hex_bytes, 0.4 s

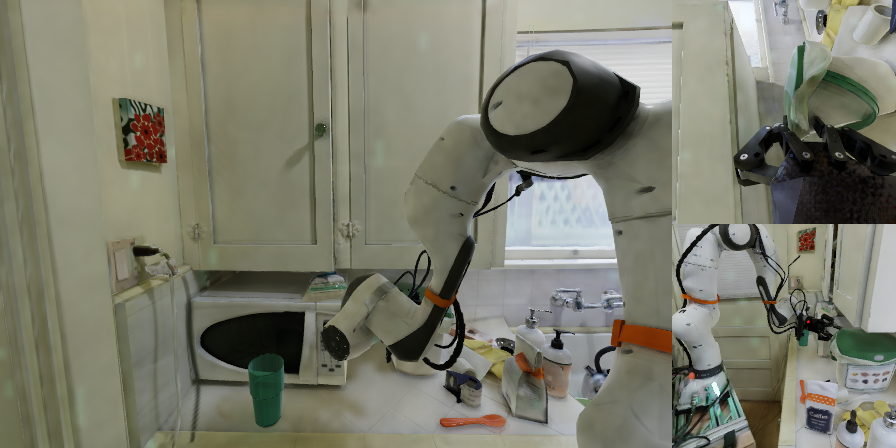R 185 324 751, 55 14 82, -16 99 -6, 50. Camera 552, 0 11 99, 100 1 0

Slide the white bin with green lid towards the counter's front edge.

8008008007FE7F87F76F9
